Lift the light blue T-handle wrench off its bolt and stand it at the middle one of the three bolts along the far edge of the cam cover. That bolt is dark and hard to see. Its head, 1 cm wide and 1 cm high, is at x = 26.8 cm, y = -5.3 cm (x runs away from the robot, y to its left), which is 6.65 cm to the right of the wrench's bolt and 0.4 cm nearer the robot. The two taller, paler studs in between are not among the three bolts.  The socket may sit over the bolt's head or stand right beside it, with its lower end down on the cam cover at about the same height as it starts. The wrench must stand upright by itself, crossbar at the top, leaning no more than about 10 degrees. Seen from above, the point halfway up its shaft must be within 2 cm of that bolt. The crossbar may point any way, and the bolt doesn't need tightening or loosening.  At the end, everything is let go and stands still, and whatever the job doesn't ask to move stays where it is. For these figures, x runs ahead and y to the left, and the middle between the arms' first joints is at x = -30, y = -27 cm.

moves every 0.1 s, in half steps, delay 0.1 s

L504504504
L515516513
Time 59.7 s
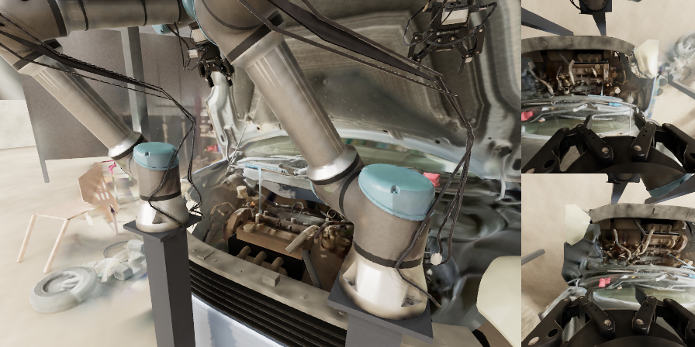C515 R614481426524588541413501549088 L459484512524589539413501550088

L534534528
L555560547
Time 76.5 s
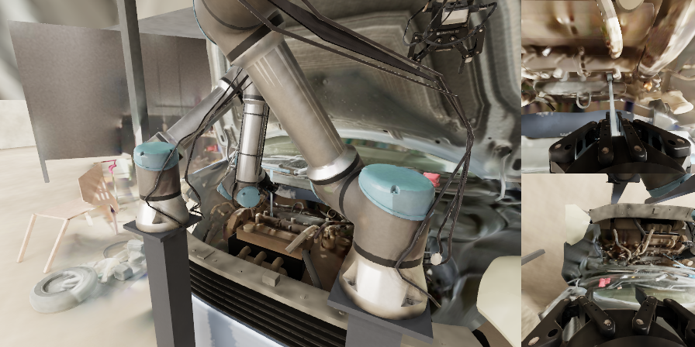C515 R614481426524588541413501549088 L512601538537564567413500548024

hold
hold
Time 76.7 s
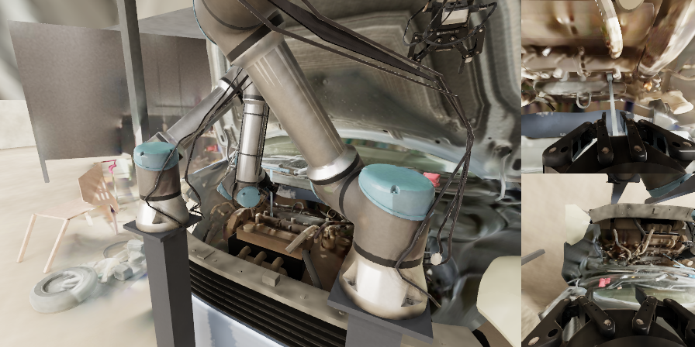C515 R614481426524588541413501549088 L512601538537564567413500548032

hold
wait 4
L494488486500500500513
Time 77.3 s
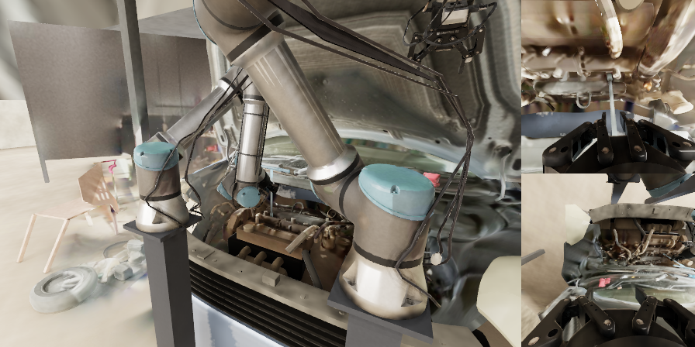C515 R614481426524588541413501549088 L512601538537564567412500548032

L486474474500500500513
L473444449500500500523
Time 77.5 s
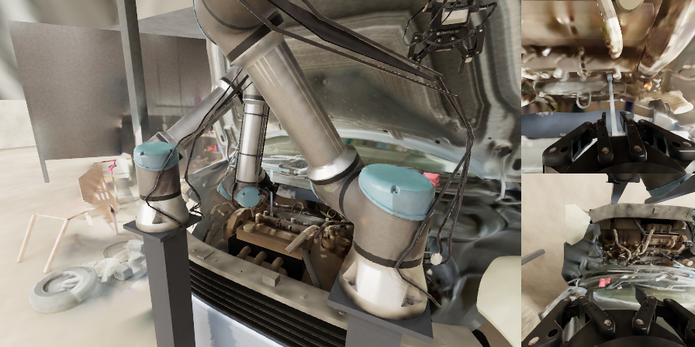C515 R614481426524588541413501549088 L512601538537564567413500548032

L464416433500500500523
L459388426500500500515
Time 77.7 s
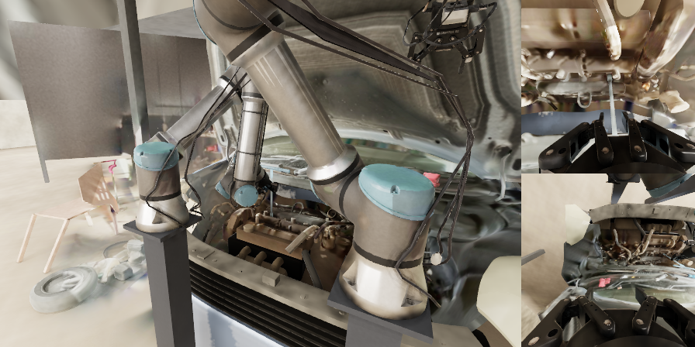C515 R614481426524588541413501549088 L511598535537564567413500548043

L456370423500500500510
L463370437
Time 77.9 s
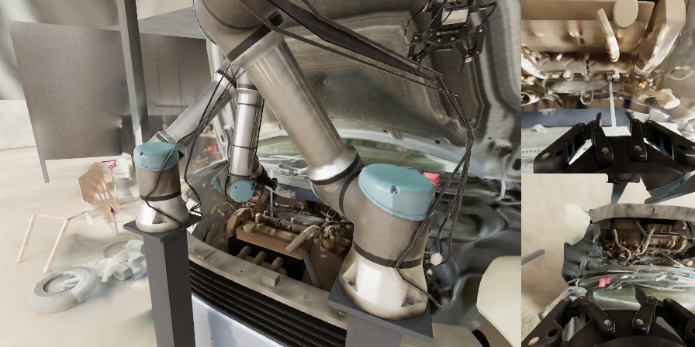C515 R614481426524588541413501549088 L508592531537564567413500549053

L469374451
L478408467
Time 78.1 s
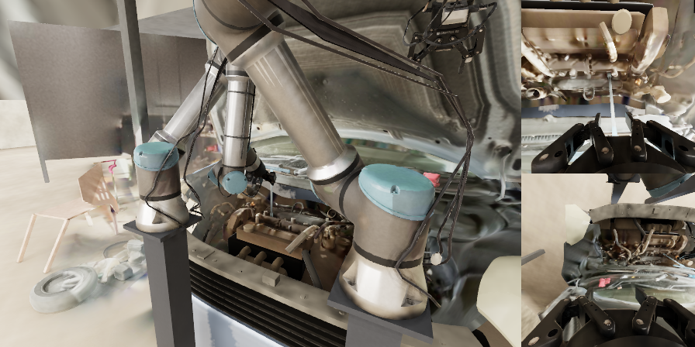C515 R614481426524588541413501549088 L506584527537564567413500549055

L485440481
L491468489
